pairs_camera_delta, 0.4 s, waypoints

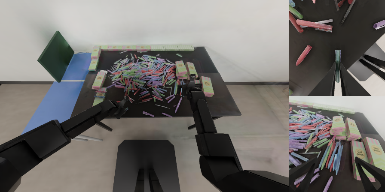R 294 -70 645, 10 -43 90, 99 -4 -13, 99. L -147 106 633, 23 28 93, 70 61 -36, 10. Base. Camera 626, 0 -50 -87

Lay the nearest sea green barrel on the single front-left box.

R: position x=+0 y=+0 z=+0 rotation rx=-0.1 ry=+0.0 rz=+0.0 | L: position x=-32 y=-37 z=-33 rotation rx=+1.5 ry=+7.9 rz=+9.9 grip=-7 | base forward=+0 left=+0 turn_left=+0.0
